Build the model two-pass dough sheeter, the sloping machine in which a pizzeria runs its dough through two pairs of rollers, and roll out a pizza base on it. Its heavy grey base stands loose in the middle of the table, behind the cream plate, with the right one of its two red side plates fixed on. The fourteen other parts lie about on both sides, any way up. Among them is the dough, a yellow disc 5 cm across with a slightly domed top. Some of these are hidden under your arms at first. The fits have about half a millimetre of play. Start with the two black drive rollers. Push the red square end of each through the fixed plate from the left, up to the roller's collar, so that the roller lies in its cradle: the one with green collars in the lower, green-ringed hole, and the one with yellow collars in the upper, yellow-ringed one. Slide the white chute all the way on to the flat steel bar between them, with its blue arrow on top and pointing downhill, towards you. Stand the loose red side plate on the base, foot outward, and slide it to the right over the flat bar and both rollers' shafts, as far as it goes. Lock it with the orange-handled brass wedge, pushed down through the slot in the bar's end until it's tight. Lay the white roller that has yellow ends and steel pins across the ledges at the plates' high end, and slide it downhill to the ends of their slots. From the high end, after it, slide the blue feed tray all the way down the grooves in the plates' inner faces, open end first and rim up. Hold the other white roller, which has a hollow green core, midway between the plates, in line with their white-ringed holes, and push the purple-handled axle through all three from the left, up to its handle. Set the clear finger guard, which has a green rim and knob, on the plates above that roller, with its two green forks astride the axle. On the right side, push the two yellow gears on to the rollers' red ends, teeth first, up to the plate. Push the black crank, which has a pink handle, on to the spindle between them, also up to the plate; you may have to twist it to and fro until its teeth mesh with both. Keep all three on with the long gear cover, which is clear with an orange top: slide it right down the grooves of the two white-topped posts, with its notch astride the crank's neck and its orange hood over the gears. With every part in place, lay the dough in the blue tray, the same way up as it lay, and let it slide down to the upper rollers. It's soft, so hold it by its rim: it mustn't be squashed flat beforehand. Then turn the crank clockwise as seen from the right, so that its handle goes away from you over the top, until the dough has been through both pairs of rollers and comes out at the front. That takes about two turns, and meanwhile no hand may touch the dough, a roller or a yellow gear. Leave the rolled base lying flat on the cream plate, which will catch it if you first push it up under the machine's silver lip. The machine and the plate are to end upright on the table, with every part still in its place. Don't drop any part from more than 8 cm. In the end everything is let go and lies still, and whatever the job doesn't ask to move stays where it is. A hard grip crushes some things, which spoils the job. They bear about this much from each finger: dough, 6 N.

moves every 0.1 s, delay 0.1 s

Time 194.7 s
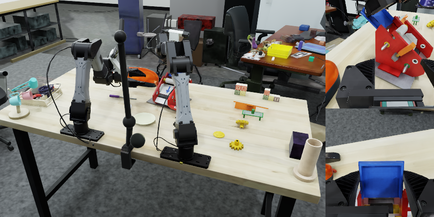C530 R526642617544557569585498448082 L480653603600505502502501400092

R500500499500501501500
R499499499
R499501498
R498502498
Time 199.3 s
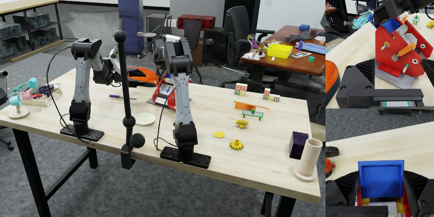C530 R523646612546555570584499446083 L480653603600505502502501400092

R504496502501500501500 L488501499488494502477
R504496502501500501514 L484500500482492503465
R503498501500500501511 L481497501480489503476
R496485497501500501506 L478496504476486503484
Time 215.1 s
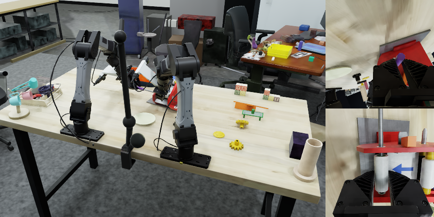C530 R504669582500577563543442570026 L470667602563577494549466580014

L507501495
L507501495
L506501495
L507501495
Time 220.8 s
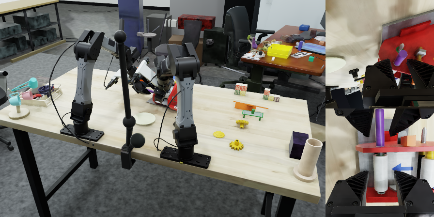C530 R505669583501577564543442569050 L489667590564577492550466580035

R500499500500500500513
R500499500500500500513
R500499500500500500507
hold
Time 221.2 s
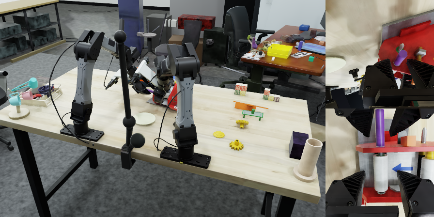C530 R505669583501577564543442569063 L489667590564577492550466580035

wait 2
R494484497502500500500
R489469493503500500500
R490454488504503502500 L500500500500500501508
R494442488504506503500 L500500500500500500508
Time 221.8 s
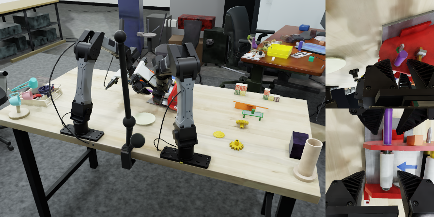C530 R502667577502580560540444573063 L489667590564577492550466580038

R521437493500519506500 L492492500
R545438497497529508500 L485484500
R563449499495535510500 L474478501501501500509
R572459499495536511500 L471471505504502499509
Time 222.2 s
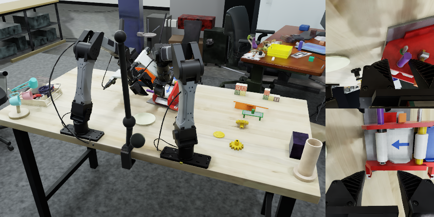C530 R513652569512586549556453568063 L483668589562578489550472582046

R574470496495532510477 L470466510507502497519
R573478495496527510477 L469466511508503497515
R572487494496523510488 L475470511508504496535
R571494493495521510500 L481473510509504496528
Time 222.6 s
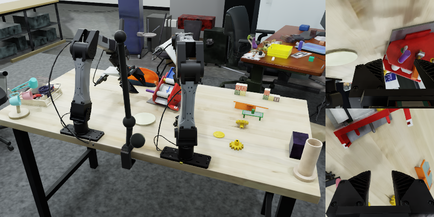C530 R541643564521591537580462547041 L472663592561578489548474584079

R571498492495519510500 L492477506509504496514
R572500492495517509500 L498481503507504497500
R573502492496516509500 L502482500506503497500
R573504493496516509500 L502482501506502498500
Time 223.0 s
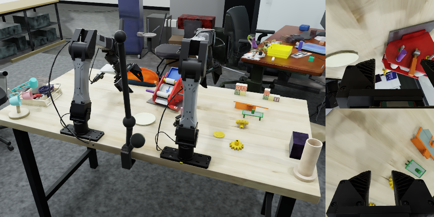C530 R566643557522595523592472528040 L469661593562577490550471582092

R574508492496518510500 L502483500505502498500
R575510492496520511500 L502483501505502498500
R573515492496524512500 L502485501504501498500
R571519493496527513500 L501491501503501499500
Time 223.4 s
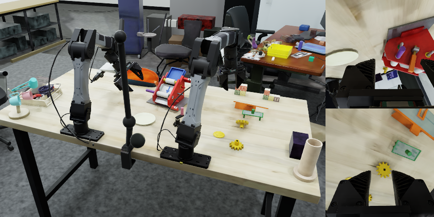C530 R592646551516598509598484506040 L470658594563577492550467580092

R560525496498528512500 L501497499
R552529499501529510500
R537531500502525508500
R528531501502522507500
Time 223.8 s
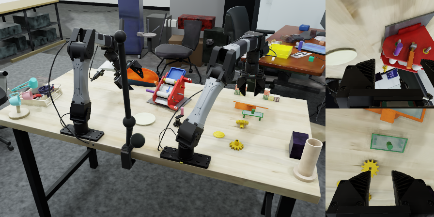C530 R610654548508600501598493479040 L470657594564577492550466579092

R516530502501514507500
R508529503500509507500
R504521503500505506500
R503513504501504504500
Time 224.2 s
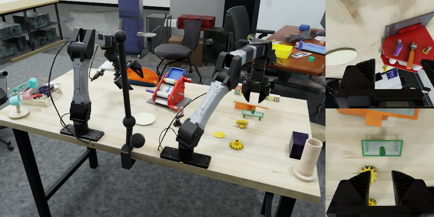C530 R612661547503600498595497470040 L470657594564577492550466579092

R504508504502503502500
R504506504502503502500
R503506502502502503500
R504506503502502502500
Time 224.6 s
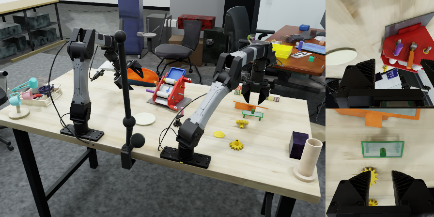C530 R613661548503600499595497469040 L470657594564577492550466579092

R502507501502502502500
R502505500
R500504499
R500503500
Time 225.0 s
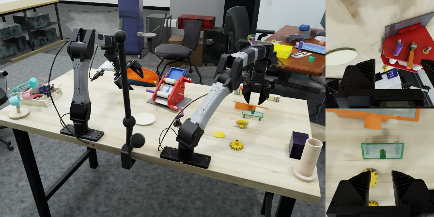C530 R613662548501600500594500467040 L470657594564577492550466579092

R499503500
R499503500
R499503499
hold
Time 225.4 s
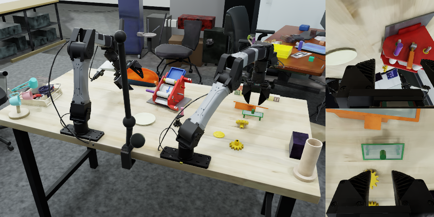C530 R613663548500600500594500467040 L470657594564577492550466579092

hold
R501497500
R501497500
R501497501
R501497501
R501497501
R501497500
R501497501
R501497501
R501497501
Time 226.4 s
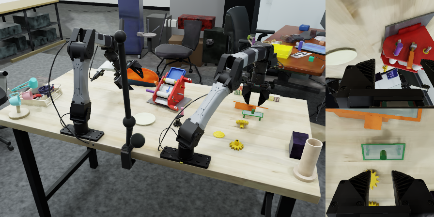C530 R613664548500600500594500467040 L470657594564577492550466579092

hold
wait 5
R503510503
R506520506
R505529505
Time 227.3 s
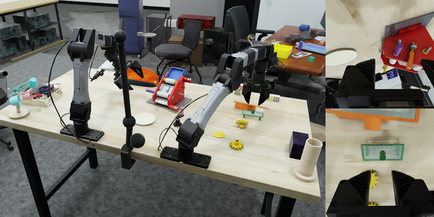C530 R614663549502600502594499467040 L469657594564577492550466579092

R501538501
R495537496496500503500
R494528495497500502500
R496513496
